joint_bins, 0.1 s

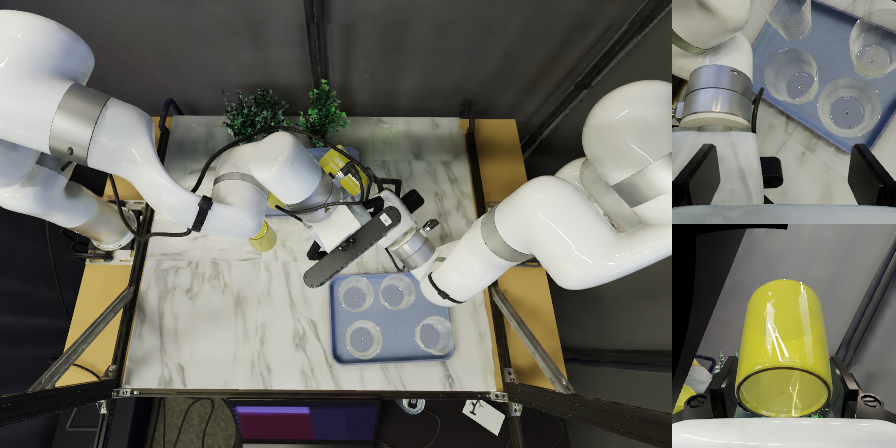R joints 31 20 -29 -109 106 -38, 43 -87 227, 65 68 33, 52 -72 46, 65. L joints -8 15 -74 -15 29 61, -105 -109 231, -19 -47 -86, -57 77 -29, 88. Camera -282 -56 872, 33 0 -94, 1 -100 0

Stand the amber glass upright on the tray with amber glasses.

128 128 128 128 128 128 132 139 110 143 142 128 134 255
